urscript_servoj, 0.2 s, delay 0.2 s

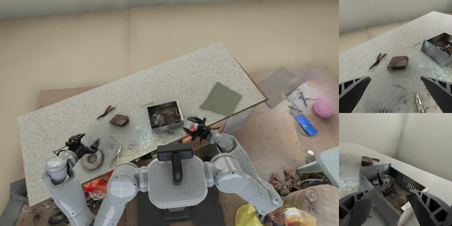R joints -124 -48 93 -129 21 1 27, 347 -92 140, 62 76 -20, 78 -59 19, 51. L joints 139 -60 -168 -128 -29 45 -68, 261 417 245, 77 -28 -57, -36 -93 -4, 79. Camera -155 18 1235, 47 -1 -88, -8 -100 -2
servoj([-2.1572, -0.8319, 1.6197, -2.2525, 0.3689, 0.0260, 0.4714]) # right
rq_move(89) # right
servoj([2.4212, -1.0474, -2.9373, -2.2396, -0.5135, 0.7936, -1.1899]) # left
rq_move(0) # left

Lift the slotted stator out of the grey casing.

servoj([-1.8547, -0.8392, 1.4497, -2.2007, 0.3566, -0.0048, 0.5557]) # right
rq_move(95) # right
